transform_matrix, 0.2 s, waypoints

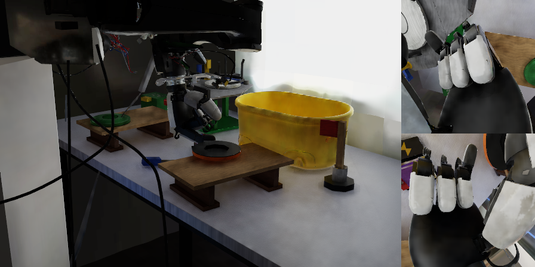R 309 -51 104, -17 -93 -33, -6 -33 94, 46, tips 33 109 76, 35 38 82, 22 77 10, 38 76 -3, 52 74 -17. L 488 220 188, 92 -16 -35, -35 4 -94, 24, tips 33 -93 73, 34 -43 75, 21 -71 12, 36 -70 -1, 51 -70 -13. Camera -400 -886 438, 60 74 -30, 78 -63 0
right matrix: 0.983 -0.057 -0.173 0.309 -0.182 -0.326 -0.928 -0.051 -0.004 0.944 -0.331 0.104; gripper: 0.046; thumb: 0.033 0.109 0.076; index: 0.035 0.038 0.082; middle: 0.022 0.077 0.010; ring: 0.038 0.076 -0.003; little: 0.052 0.074 -0.017
left matrix: -0.164 -0.349 0.923 0.488 -0.986 0.037 -0.162 0.220 0.022 -0.936 -0.350 0.188; gripper: 0.024; thumb: 0.033 -0.093 0.073; index: 0.034 -0.043 0.075; middle: 0.021 -0.071 0.012; ring: 0.036 -0.070 -0.001; little: 0.051 -0.070 -0.013

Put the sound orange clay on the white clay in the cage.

right matrix: 0.992 -0.028 -0.123 0.290 -0.126 -0.301 -0.945 -0.043 -0.011 0.953 -0.302 0.085; gripper: 0.044; thumb: 0.033 0.110 0.076
left matrix: -0.165 -0.349 0.922 0.488 -0.986 0.037 -0.162 0.220 0.022 -0.936 -0.351 0.188; gripper: 0.030
